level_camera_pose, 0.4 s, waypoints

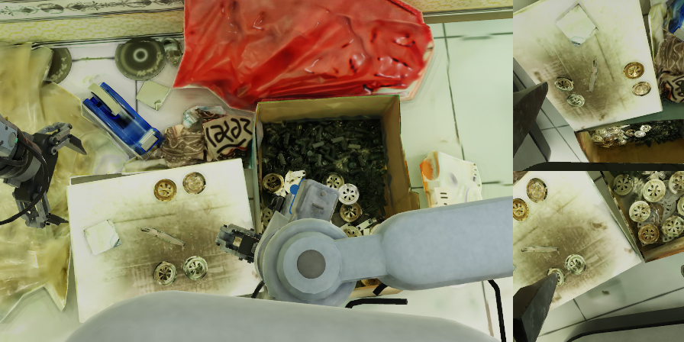R 5 933 116, -16 97 16, 91 21 -35, 99. L -261 919 208, 26 96 -5, 19 0 98, 100. Camera 1178, 0 97 25, 100 0 0
R501733279484597516591521465099 L435730302526596495519500598100

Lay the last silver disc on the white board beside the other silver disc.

R501733279483597516591521466100
